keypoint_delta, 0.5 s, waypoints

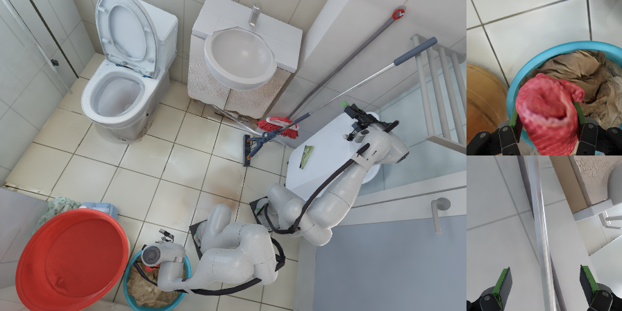R 750 734 619, -32 31 90, -92 -34 -21, 88. L -99 1343 -61, -2 100 -1, 91 1 -42, 65. Camera 1599, 22 90 37, 97 -24 0

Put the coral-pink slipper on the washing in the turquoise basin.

R500500500 L509481418454501517524498484
